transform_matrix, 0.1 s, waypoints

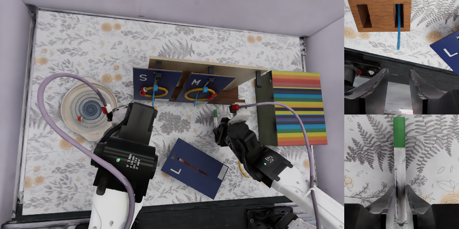R 344 -86 39, 59 5 -81, 4 -100 -4, 12. L 250 217 178, 0 0 -100, 34 -94 0, 25. Camera 315 218 702, 12 -19 -97, -1 -98 19
right matrix: 0.808 0.035 0.588 0.344 0.005 -0.999 0.054 -0.086 0.589 -0.041 -0.807 0.039; gripper: 0.012
left matrix: 0.939 0.345 0.002 0.250 0.345 -0.939 0.003 0.217 0.003 -0.003 -1.000 0.178; gripper: 0.025

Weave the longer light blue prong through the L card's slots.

right matrix: 0.814 0.010 0.581 0.342 0.006 -1.000 0.009 -0.098 0.581 -0.004 -0.814 0.021; gripper: 0.000
left matrix: 0.938 0.346 0.000 0.250 0.346 -0.938 0.004 0.217 0.001 -0.004 -1.000 0.178; gripper: 0.026
